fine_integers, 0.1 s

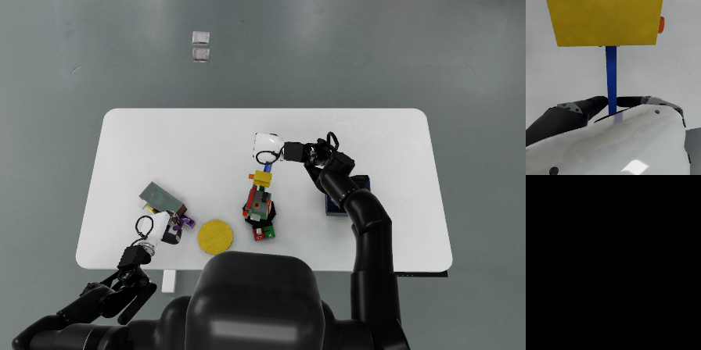R 549 -52 131, 20 -4 -98, 28 96 1, 7, tips -20 121 198, -21 156 219, -32 110 174, -53 115 167, -72 125 156. L 341 227 75, 19 -64 -74, 97 22 6, 10, tips 30 120 189, 33 166 199, 39 126 149, 60 131 142, 82 135 135. Camera 15 -40 1221, 40 1 -92, -2 -100 -2
54941,-5207,13065,4104,29101,-226,678,-1978,12105,19845,-2063,15633,21897,-3164,10974,17415,-5292,11525,16719,-7196,12498,15639,34137,22745,7482,15658,19244,-5375,969,3038,11952,18911,3275,16639,19870,3875,12625,14851,6029,13071,14178,8151,13451,13542

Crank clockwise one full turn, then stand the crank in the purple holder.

54942,-5184,13074,4122,29095,-234,0,-1977,12098,19849,-2065,15589,21889,-3158,10970,17399,-5289,11523,16711,-7196,12498,15639,34843,22678,8095,16481,19452,-5669,0,3038,11942,18912,3276,16671,19878,3875,12625,14851,6029,13071,14178,8151,13451,13542
